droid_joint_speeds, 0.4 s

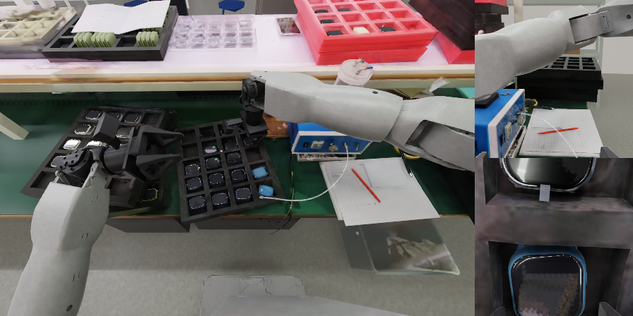R joints -76 -25 90 84 7 -42 80, 608 13 47, 0 -1 -100, 95 30 0, 47. L joints -10 34 12 -123 49 20 70, 398 191 275, 11 -98 18, -99 -11 0, 54. Torso joints -397. Base. Head 0 58. Camera 164 61 596, 54 1 -84, 0 -100 -1

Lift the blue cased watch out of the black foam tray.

[0.01, 0.00, 0.00, 0.00, 0.00, 0.01, -0.03, 0.53, 0.00, 0.00, 0.00, 0.00, 0.00, 0.00, 0.00, 0.40, 0.000, 0.000, 0.000, 0.000, 0.00, 0.00]
